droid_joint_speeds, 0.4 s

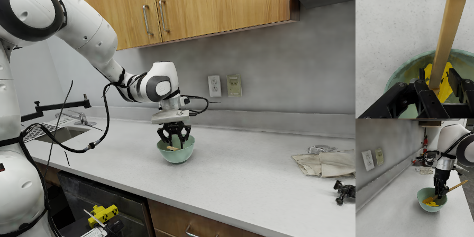R joints 12 8 4 -128 -1 137 -33, 518 150 82, 0 0 -100, -77 64 0, 37. Camera 107 -544 473, 51 80 -31, 81 -57 -15

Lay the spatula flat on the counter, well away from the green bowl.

[0.00, 0.00, 0.00, 0.00, 0.00, 0.00, 0.00, 0.58]
